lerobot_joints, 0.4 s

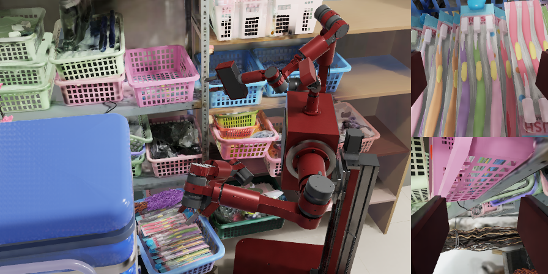R joints 87 110 123 113 101 -39 18, 415 -175 1130, 88 -28 -39, -42 -6 -91, 44. L joints -9 93 33 -117 -62 99 -155, 463 210 729, 62 40 -68, 54 -84 -1, 71. Camera 191 1491 2012, 12 -82 -56, -99 -14 0
{"right_j1.pos": 86.6, "right_j2.pos": 109.9, "right_j3.pos": 122.8, "right_j4.pos": 112.7, "right_j5.pos": 101.2, "right_j6.pos": -39.0, "right_j7.pos": 17.6, "right_grip.pos": 48, "left_j1.pos": -9.3, "left_j2.pos": 92.7, "left_j3.pos": 32.8, "left_j4.pos": -116.5, "left_j5.pos": -62.1, "left_j6.pos": 99.4, "left_j7.pos": -155.4, "left_grip.pos": 77}

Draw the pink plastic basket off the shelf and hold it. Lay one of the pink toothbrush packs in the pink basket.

{"right_j1.pos": 71.8, "right_j2.pos": 112.6, "right_j3.pos": 123.7, "right_j4.pos": 111.6, "right_j5.pos": 87.2, "right_j6.pos": -59.1, "right_j7.pos": 38.0, "right_grip.pos": 47, "left_j1.pos": -9.6, "left_j2.pos": 92.6, "left_j3.pos": 32.7, "left_j4.pos": -116.6, "left_j5.pos": -62.1, "left_j6.pos": 99.2, "left_j7.pos": -154.8, "left_grip.pos": 77}
